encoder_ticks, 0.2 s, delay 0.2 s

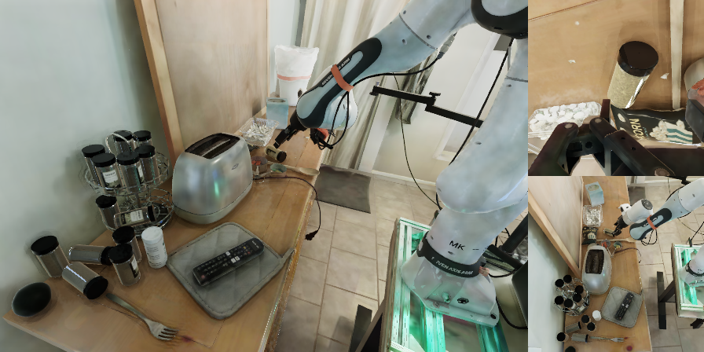R joints -41 4 22 -143 21 180 -31, 559 -220 376, 52 -15 -84, 17 98 -7, 72. Camera 236 610 795, 36 -76 -54, -89 -45 5
1576,2098,2303,423,2281,4096,1693,72

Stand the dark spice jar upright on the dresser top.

1631,2125,2258,408,2309,4196,1789,72
